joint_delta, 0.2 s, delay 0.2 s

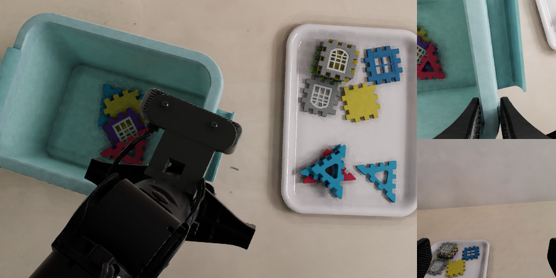R joints -3 -1 0 5 12 2, 188 -281 225, 99 11 -12, 9 -99 -12, 100. L joints -40 88 -63 -6 58 -14, 238 91 159, 9 -18 -98, -36 -92 13, 16. Camera 264 103 729, 5 -6 -100, 3 -100 7

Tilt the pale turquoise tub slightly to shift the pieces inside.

L395552501615466335484
